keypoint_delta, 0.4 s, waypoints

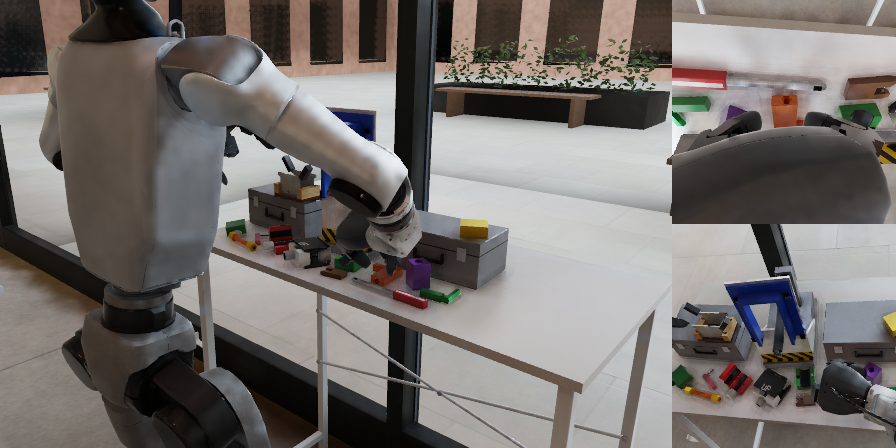R 68 345 880, 30 87 40, -79 -1 62, 37, tips -26 63 129, -27 109 126, -56 47 56. L -163 213 1072, 64 74 -21, 71 -47 53, 96, tips 18 22 124, 18 136 129, 44 34 51. Camera 381, 0 30 95, 100 0 0

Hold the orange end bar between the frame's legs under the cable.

R501505502505500495495500504t500501500i500498500
